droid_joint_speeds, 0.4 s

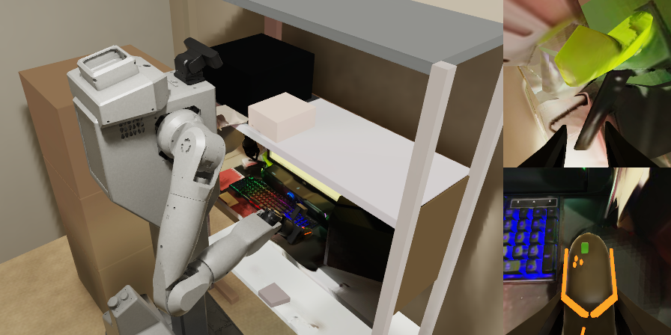R joints 35 -19 2 128 -26 -45 -17, 374 -256 70, 70 1 -71, 1 -100 0, 40. L joints 8 -5 15 -96 -86 49 82, 576 304 53, 32 -1 -95, -40 -91 -13, 33. Camera -569 -1244 1307, 49 67 -56, 81 -59 0

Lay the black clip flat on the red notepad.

[0.00, 0.00, 0.00, 0.00, 0.00, 0.00, 0.00, 0.63, 0.05, 0.01, -0.02, 0.07, -0.07, -0.05, 0.07, 0.62]
